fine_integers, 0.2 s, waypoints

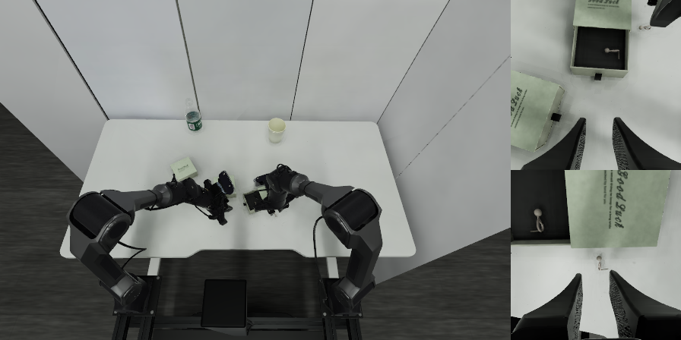R 264 -111 51, -1 -1 -100, 37 -93 1, 24. L 271 53 68, 20 -47 -86, -91 -41 1, 25. Camera -118 -26 941, 52 -2 -85, 1 -100 3
26433,-11138,5070,30739,5938,-250,2442,27124,5275,6835,23261,-15028,6372,2490

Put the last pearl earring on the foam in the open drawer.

26155,-11881,3984,30727,5930,-430,2464,27107,5257,6815,23306,-15025,6433,2540
